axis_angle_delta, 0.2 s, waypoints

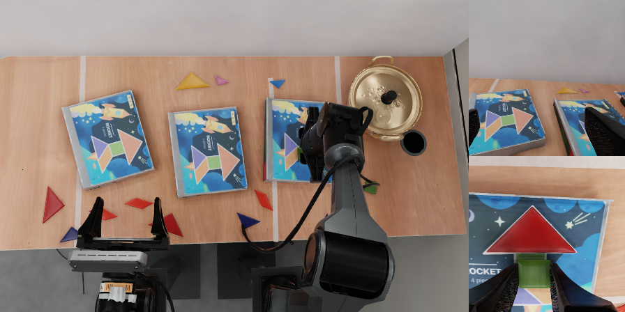R 311 -212 41, -6 1 -100, -100 0 6, 28. L 184 150 157, 98 -2 -20, 0 -100 10, 100. Camera 146 5 853, 19 -7 -98, 1 -100 7

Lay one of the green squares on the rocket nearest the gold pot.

right position: 0.5 0.0 0.3; rotation: -0.43 -0.89 0.11 1.0; gripper: 2.1
left position: 0.0 0.0 0.0
